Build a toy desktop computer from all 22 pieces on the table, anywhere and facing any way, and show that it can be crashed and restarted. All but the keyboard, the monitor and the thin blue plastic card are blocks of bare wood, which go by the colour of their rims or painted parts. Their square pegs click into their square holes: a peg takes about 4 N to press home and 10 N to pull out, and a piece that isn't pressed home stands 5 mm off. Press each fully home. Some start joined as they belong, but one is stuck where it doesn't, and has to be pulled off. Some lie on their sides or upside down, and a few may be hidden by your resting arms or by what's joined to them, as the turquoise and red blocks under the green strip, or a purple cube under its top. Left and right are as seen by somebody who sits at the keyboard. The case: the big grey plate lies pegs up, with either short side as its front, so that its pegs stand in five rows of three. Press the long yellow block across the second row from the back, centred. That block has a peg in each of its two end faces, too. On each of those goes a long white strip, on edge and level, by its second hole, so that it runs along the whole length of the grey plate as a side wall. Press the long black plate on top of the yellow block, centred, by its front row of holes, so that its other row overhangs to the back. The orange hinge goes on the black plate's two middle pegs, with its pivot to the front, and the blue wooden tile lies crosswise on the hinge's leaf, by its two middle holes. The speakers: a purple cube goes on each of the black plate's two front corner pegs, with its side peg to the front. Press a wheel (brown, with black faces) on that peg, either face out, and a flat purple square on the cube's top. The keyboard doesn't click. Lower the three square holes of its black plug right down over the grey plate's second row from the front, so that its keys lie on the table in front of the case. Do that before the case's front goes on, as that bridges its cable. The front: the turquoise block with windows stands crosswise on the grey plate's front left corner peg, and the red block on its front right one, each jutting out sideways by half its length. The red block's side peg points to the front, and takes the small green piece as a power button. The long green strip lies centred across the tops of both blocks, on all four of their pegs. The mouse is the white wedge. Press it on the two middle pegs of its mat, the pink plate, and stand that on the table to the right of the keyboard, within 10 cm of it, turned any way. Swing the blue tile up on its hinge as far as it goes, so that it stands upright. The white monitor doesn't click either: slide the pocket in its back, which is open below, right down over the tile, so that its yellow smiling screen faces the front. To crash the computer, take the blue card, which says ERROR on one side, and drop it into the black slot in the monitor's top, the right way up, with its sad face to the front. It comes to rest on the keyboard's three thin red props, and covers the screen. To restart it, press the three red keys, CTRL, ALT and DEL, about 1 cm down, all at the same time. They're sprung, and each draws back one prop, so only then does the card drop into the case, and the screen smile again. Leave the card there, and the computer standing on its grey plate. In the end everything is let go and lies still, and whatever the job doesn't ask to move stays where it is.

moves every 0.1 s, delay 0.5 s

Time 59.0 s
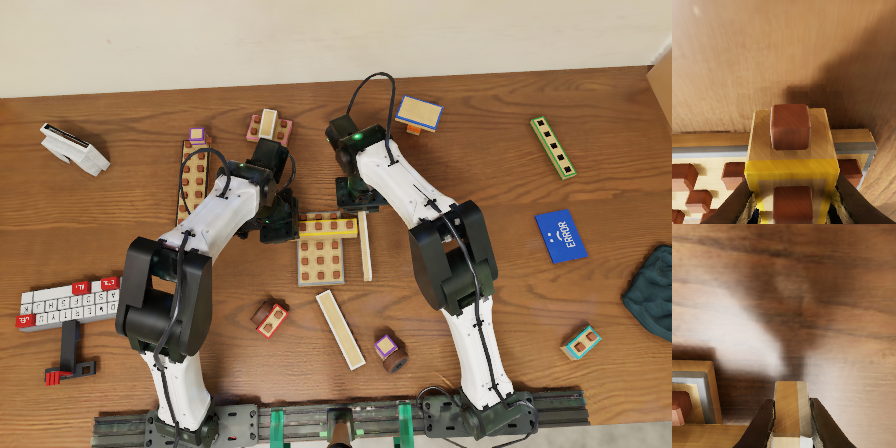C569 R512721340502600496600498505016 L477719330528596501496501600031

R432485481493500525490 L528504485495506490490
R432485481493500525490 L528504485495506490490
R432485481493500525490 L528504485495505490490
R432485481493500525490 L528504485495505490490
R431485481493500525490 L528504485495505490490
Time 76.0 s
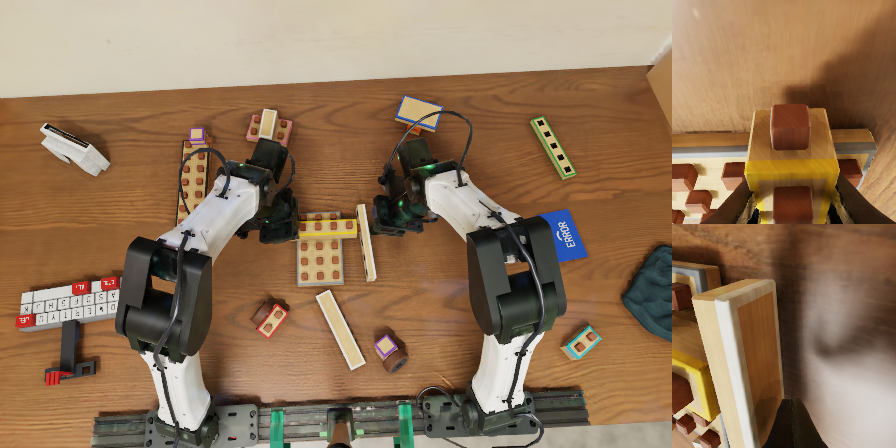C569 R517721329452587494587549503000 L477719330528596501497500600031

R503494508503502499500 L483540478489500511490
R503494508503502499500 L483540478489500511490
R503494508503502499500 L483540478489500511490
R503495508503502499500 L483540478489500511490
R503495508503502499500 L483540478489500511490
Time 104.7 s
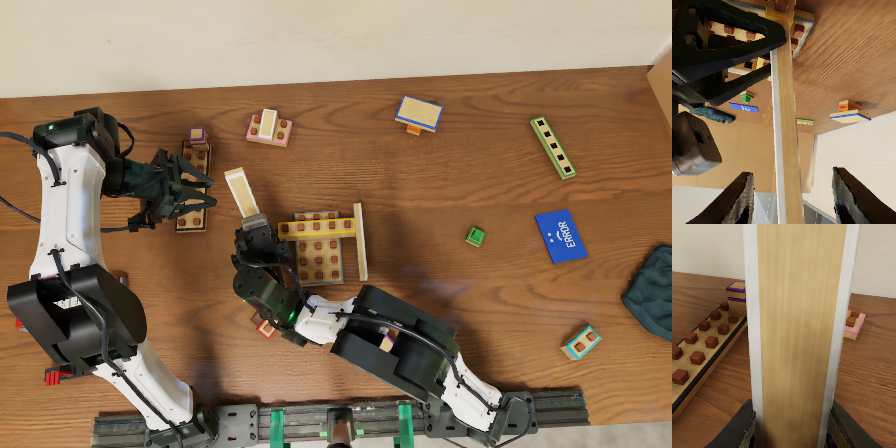C569 R458701331473520594596499527031 L446676331575566510473517595040

L504512500495500500500
L502508500497500500500
L501506499
L501505499
L501506499
L501506499
L501506499
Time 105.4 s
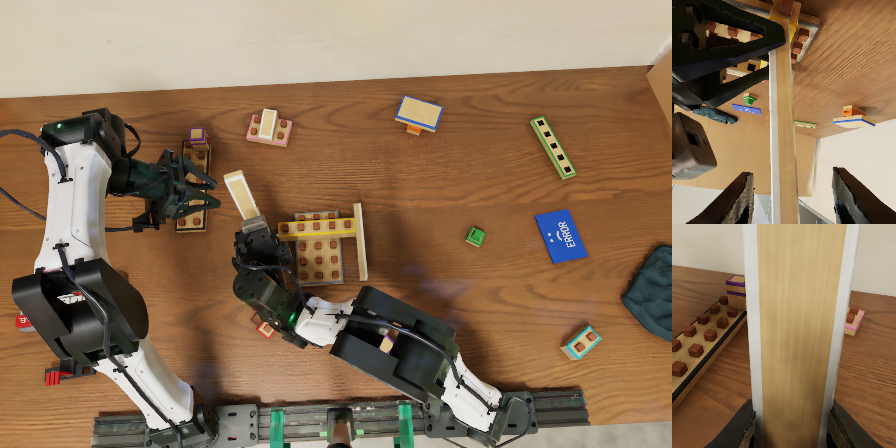C569 R459702330474521594596497527031 L447678331575566507474520594040

L501506499
L501506499
L501505499
L501505499
L501505499
L501504499
L501504499
L501504498
L508510498
L515516498
L519517496497499500500
L518511495497499501500
L514504494
L508497495
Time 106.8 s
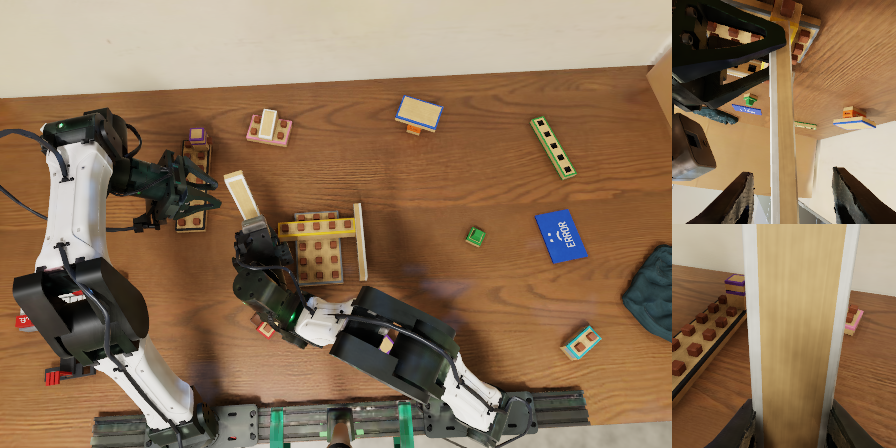C569 R459702330474521594596497527031 L448679332575566507474520594040

L506495495
L506494496
L507495496
L508495496
L507495496
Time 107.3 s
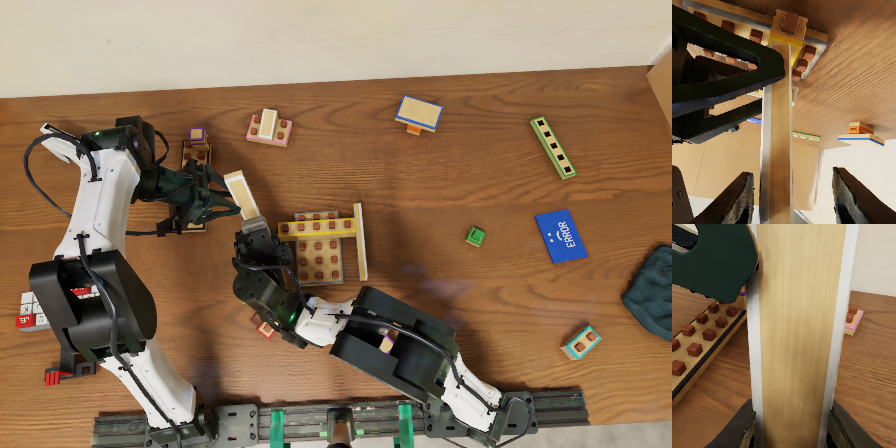C569 R459702330474521594596497527031 L454688332575566503475524594040

L507495496
L505493496
L503491496
L501489497
L501489497
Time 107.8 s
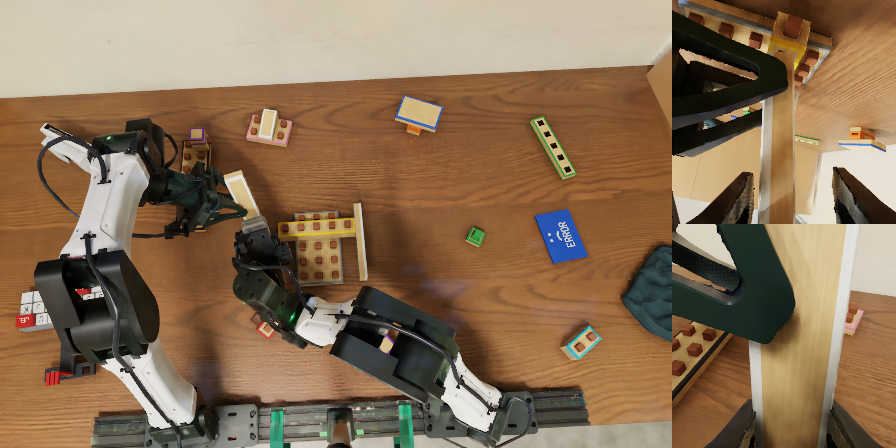C569 R459702330474521594596497527031 L457690332575567503474524593040

L501489497
L501489497
L501489497
L501489497
L500490498
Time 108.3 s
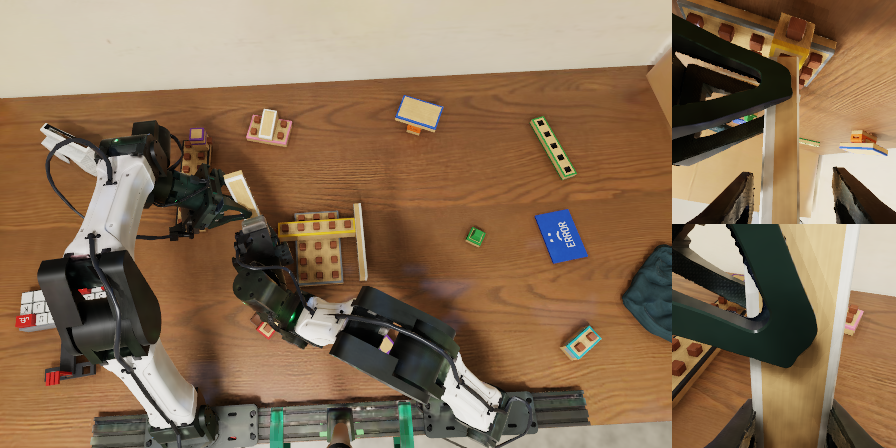C569 R459702330474521594596497527031 L458692331575567503474525593040

L500495499
hold
hold
hold
L500500499499499500460
L500500499499499500460
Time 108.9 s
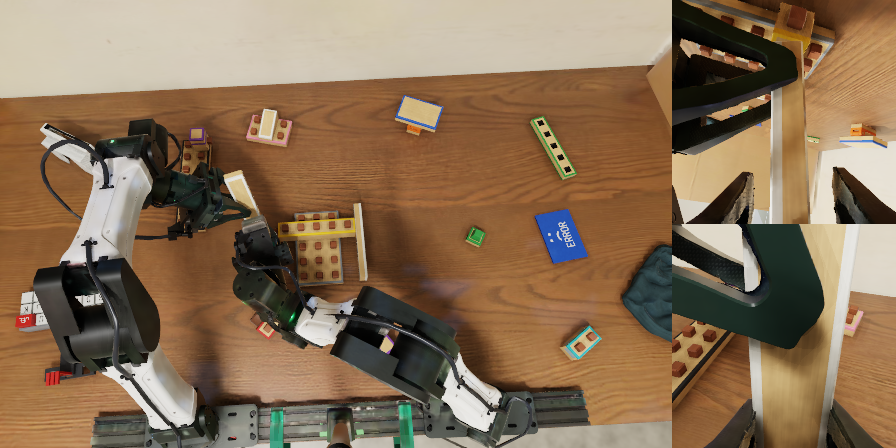C569 R459702330474521594596497527031 L458689331574567505473522594040

L500500500500499500485
L500500500499499500485
L500500500499500500485
hold
hold
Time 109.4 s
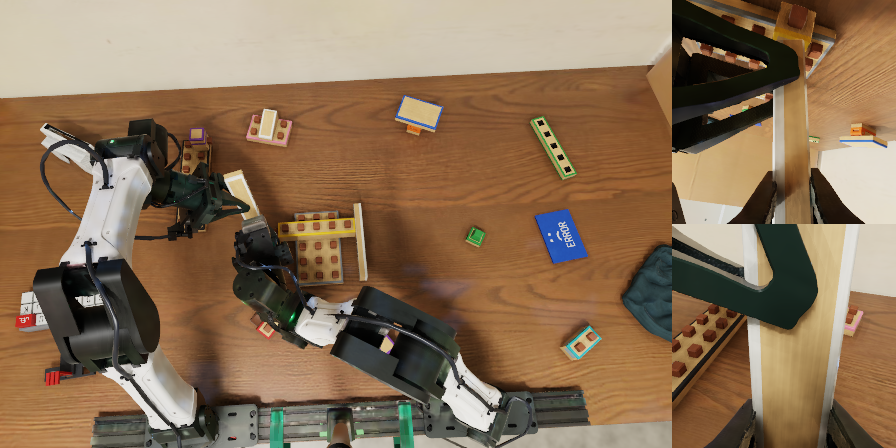C569 R459702330474521594596497527031 L458689331574567505473523594015

hold
hold
R500500501500500500518
R499500501500500500518
R500500501500500500516
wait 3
R502497490 L492487500502500500490
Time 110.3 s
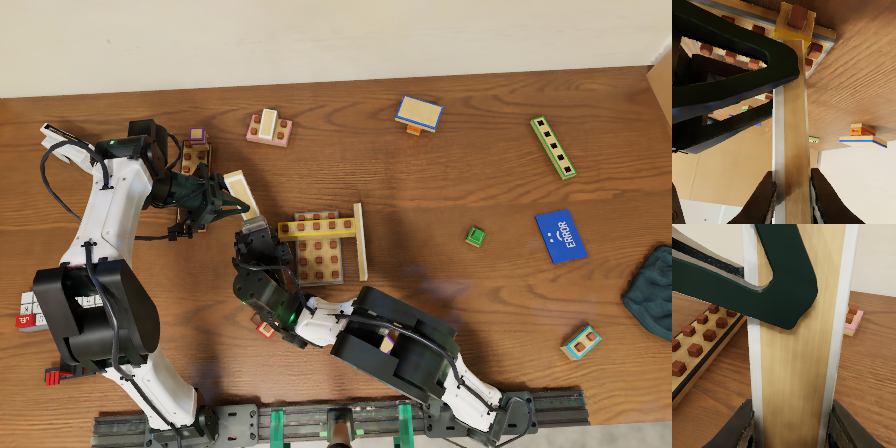C569 R459702330474521594596497527040 L458689331574567505473522594015

R504494479 L483476499504500501490
R504494478 L482476502506500501490
R505496483497493497500 L481481503512506504490
R509500489493487493500 L483486501516512507490
R511500492491482490500 L483487500519517509490
R510497496491478491500 L482489500521518511490
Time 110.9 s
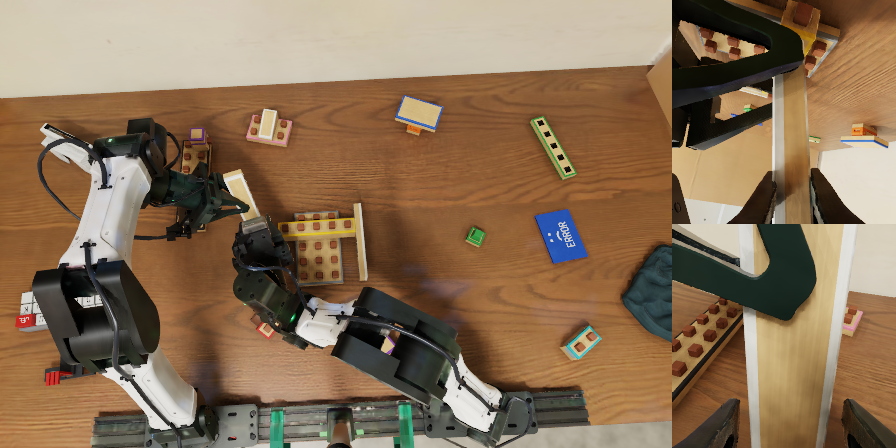C569 R459701328474521594596497527048 L458687330574567504473524593015

R515499500490477490512 L480491499521519512490
R518502500489475489512 L479491497521519512490
R522503500489474489506 L478490495521520512490
R524502500490473490500 L477488494522520512490
R527504501490472490500 L477487492523520513490
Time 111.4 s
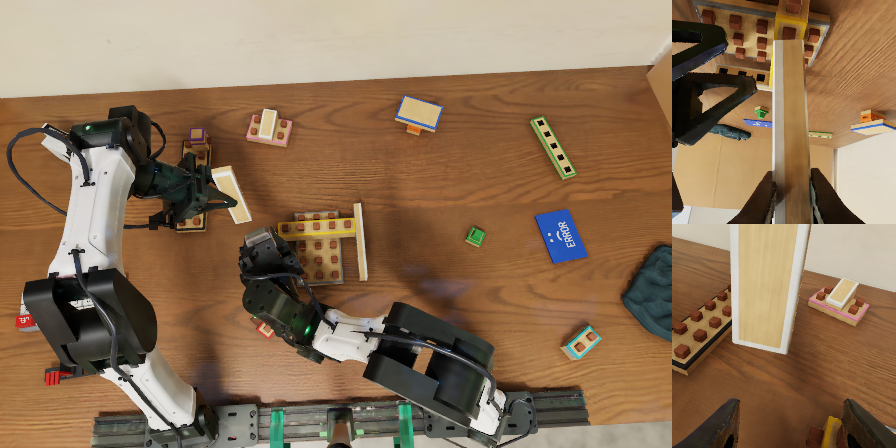C569 R463698321465529589591490539048 L454679330571571504483511598015

R528505500490471490500 L477486492523520513490
R515505497493477494500 L482489493517515510490
R513502498493476495500 L481493493516515509490
R519502500492475493500 L480495492516516510490
R514496504496481497500 L483495492514513508490
